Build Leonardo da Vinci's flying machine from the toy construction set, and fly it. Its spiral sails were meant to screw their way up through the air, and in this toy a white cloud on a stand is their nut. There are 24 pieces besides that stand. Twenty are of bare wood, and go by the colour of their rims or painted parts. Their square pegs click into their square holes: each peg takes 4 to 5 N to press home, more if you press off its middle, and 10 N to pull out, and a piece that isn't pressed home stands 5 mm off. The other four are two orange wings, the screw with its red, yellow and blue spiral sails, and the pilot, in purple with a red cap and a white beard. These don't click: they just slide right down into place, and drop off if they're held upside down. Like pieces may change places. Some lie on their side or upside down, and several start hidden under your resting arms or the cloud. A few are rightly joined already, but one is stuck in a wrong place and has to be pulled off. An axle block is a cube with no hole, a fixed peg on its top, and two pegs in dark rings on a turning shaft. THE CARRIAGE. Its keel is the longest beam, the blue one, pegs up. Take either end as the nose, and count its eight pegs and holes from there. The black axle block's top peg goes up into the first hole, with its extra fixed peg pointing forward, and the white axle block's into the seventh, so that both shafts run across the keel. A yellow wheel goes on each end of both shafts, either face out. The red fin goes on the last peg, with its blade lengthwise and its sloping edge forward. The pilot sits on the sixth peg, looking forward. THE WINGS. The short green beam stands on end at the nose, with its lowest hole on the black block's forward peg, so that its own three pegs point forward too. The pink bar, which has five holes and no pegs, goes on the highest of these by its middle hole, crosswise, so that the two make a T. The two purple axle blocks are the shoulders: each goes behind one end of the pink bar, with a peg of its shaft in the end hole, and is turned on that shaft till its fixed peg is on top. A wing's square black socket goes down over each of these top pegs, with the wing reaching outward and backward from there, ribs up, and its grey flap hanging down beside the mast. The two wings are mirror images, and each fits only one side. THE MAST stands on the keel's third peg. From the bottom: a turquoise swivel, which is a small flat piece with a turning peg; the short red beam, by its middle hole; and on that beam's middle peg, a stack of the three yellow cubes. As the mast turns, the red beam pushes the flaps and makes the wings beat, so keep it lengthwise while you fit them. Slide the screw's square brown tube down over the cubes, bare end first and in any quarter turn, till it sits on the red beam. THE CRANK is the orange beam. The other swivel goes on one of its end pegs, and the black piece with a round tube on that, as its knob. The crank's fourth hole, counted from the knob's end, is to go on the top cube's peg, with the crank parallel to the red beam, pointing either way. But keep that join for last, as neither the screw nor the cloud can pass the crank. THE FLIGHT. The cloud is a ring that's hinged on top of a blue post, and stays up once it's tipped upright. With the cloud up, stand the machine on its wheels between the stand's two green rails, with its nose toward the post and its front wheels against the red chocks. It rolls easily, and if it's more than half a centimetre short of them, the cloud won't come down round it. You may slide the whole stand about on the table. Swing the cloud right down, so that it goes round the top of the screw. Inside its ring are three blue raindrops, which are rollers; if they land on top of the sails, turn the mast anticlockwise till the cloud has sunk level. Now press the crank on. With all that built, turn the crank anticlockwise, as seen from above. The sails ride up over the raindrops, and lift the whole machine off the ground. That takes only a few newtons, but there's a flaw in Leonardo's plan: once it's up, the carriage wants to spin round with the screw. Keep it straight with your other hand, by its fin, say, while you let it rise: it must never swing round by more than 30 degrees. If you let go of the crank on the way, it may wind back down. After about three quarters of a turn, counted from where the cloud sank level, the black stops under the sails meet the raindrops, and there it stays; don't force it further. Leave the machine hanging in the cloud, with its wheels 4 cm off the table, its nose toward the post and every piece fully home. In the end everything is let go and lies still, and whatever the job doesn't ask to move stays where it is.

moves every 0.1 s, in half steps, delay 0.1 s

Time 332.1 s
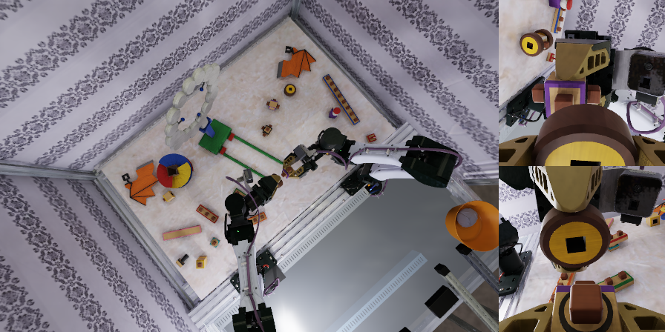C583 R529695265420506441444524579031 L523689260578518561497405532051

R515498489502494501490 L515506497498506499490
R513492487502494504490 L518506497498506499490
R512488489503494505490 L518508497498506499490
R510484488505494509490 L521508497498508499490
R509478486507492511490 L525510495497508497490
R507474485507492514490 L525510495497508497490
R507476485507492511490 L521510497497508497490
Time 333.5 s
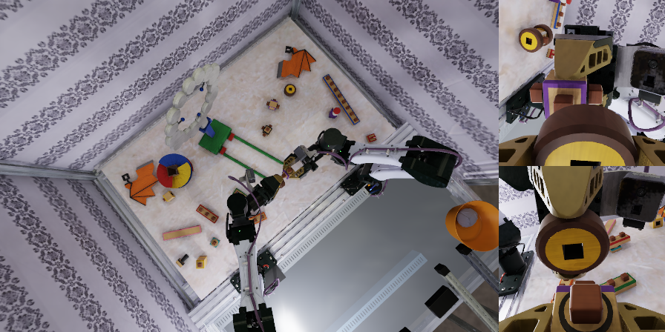C583 R529695264420505440442523578031 L525689259579517559497405532051

R508482491504494508490 L506512500
R508486491505494507490 L502510501
R506486492503494505490 L502510501
R506488492503496505490 L502510501
R506488492503496505490 L502510501
R506488492503496505490 L502510501
R506488492503496505490 L502510501
R506488492503496505490 L502510501
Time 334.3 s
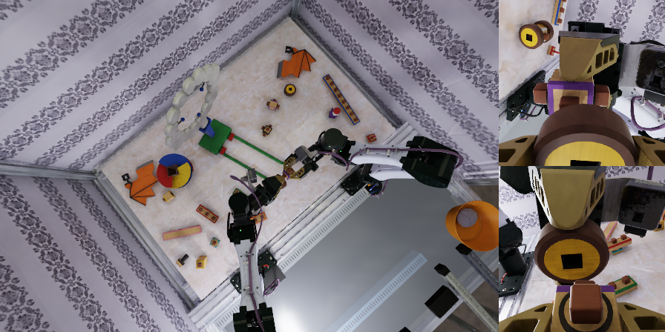C583 R529694264421504439441521578031 L526690259580518558498405532051

R505490494503496505490 L500506500
R504496495
hold
hold
hold
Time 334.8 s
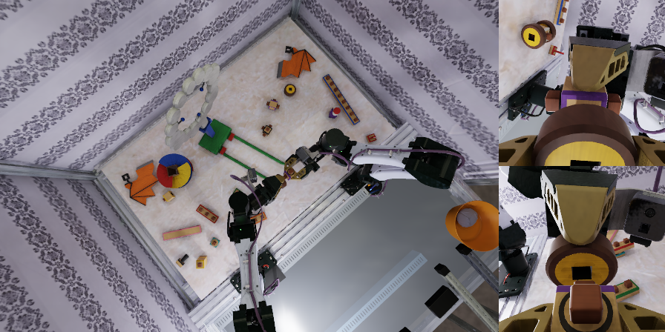C583 R530692263421503438440520578031 L526690259580518557498406533051

R514506514503506500490 L504520493491496508490
R525510529505512497490 L510538485480490515490
R534520547508526491490 L512554479471488525490
R539536556507538480490 L509556474469486531490
R537554562504544470490 L501556474468486538490
R533566570505550463490 L496558473468488541490
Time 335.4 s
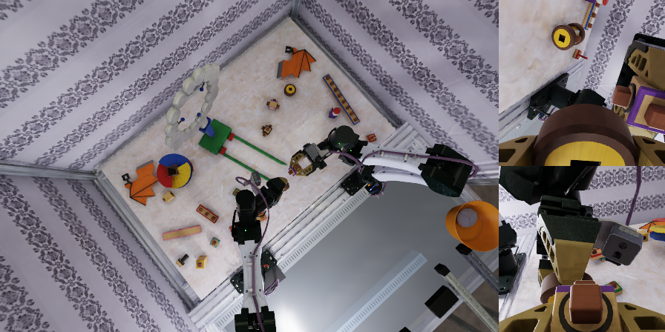C583 R535688267416504446446511584031 L530698257576534556505412546051

R529576577505552457490 L495560472467492545490
R531584578504552451490 L492560469469496547490
R533584579506550450490 L492560469469500550490
R531576581508548450490 L490564468467504548490
R531564584511544449490 L489570467466506550490
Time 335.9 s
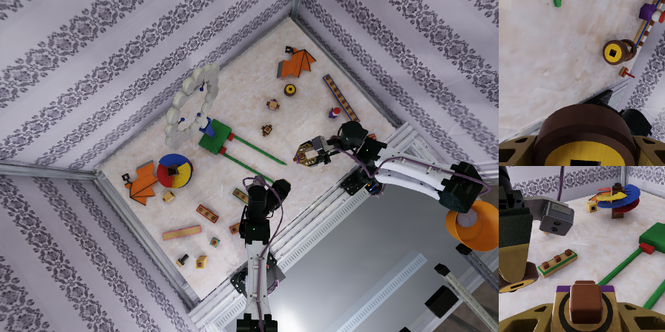C583 R540695281406524474476510597031 L532708253562563548528426561051

R533558585514542449490 L486574464463508550490
R537558583517538446490 L484570463466512550490
R540560580516534443490 L486564464468514551490
R541562579515530442490 L483562465469516550490
R544568579513526438490 L481560463469518550490
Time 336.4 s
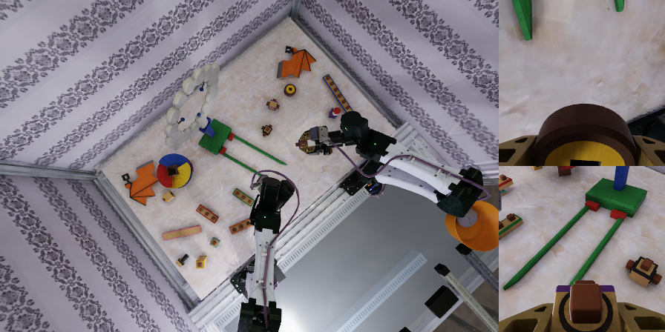C583 R544700295412548498497500600031 L533718250545584530551448569051

R546568575511522437490 L478558464469520550490
R549564575513518435490 L477556462470522551490
R550560571513514435490 L477554462470524551490
R551560569510510435490 L474552463472524549490
R554560566508506434490 L471550463469526550490
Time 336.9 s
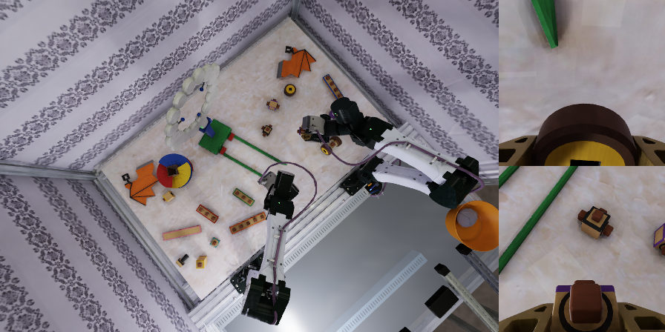C583 R547706308430570510504490599031 L534727249528595515569470565051

R557560563508502434490 L470548461469526550490
R558560559506498434490 L468544463474520541490
R559558557504496433490 L467540462479514532490
R560558556501494433490 L466532463484506523490
R561556551500492432490 L469528469486502517490
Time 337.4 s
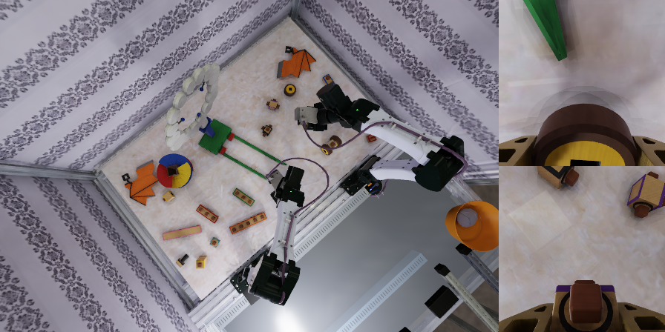C583 R551713322458589516496481598031 L533735248510599503581490557051

R565556547497488432490 L473524470488500514490
R566556542495486431490 L476522469487500513490
R569558539493484431490 L476520469487500513490
R570558535491484433490 L476520469487500513490
R571558531488482433490 L476518469488500511490
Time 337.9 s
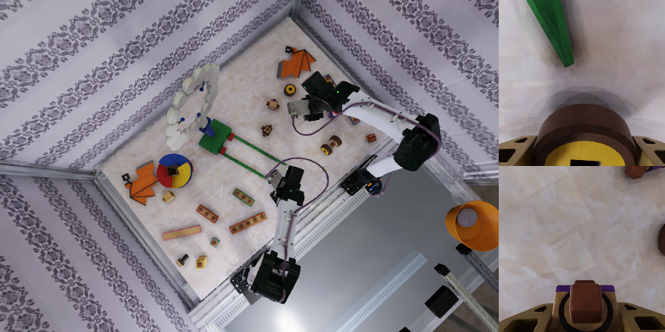C583 R553719333485597517480481596031 L533736247508600503581492557051

R571558528487480432490 L478518471488500511490
R565546513487486444490 L478518471488500511490
R566544506487486447490 L478516471488500511490
R565540500486486449490 L478516471488500511490
R558540502484484450490 L478518471488500511490
